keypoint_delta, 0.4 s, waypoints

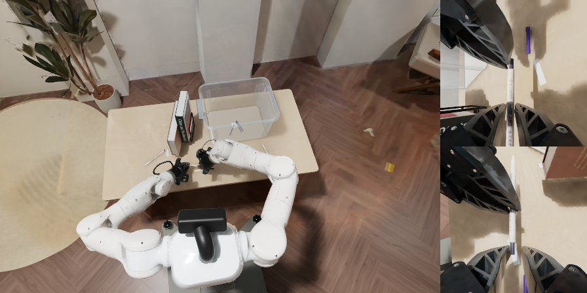R -118 1293 581, -54 84 9, 16 0 99, 20. L -182 1296 582, 44 61 66, -10 76 -64, 9. Camera 1360, 0 88 47, 100 0 0

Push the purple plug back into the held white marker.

R540502498502502497504501506 L496503501510487504506501493
